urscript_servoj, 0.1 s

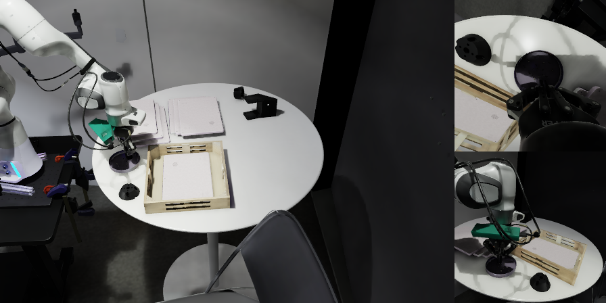R joints 8 1 -15 -145 2 146 -45, 455 -60 15, 0 0 -100, -60 80 0, 6. Camera 828 -1202 1006, 0 76 -65, 100 0 0
servoj([0.1380, 0.0172, -0.2638, -2.5361, 0.0362, 2.5544, -0.7914])
rq_move(238)

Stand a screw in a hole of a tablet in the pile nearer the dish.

servoj([0.1377, 0.0069, -0.2632, -2.5398, 0.0315, 2.5481, -0.7891])
rq_move(251)
